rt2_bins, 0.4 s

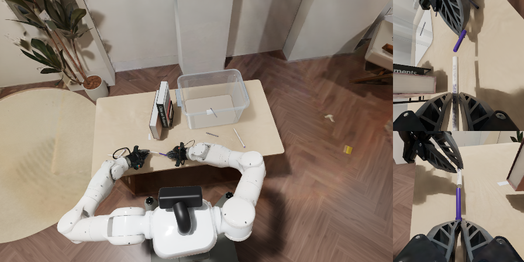R 437 104 44, 20 83 -52, 97 -23 0, 6. L 455 224 65, 57 -58 -58, -62 15 -77, 8. Camera -114 -45 1360, 47 -2 -88, -6 -100 0

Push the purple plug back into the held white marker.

0 130 133 128 128 128 128 255 128 128 128 128 128 128 255
